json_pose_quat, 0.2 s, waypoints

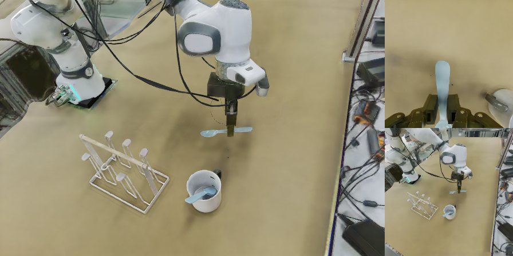R 668 -80 101, 3 -21 -98, 35 -92 21, 13. Camera 860 -600 750, -35 56 -75, 91 41 -12
{"arm": {"position": [0.668, -0.080, 0.101], "rotation": [0.106, 0.979, 0.176, -0.004], "gripper": 0.013}}

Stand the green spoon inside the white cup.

{"arm": {"position": [0.659, -0.109, 0.130], "rotation": [0.128, 0.988, 0.070, 0.050], "gripper": 0.000}}
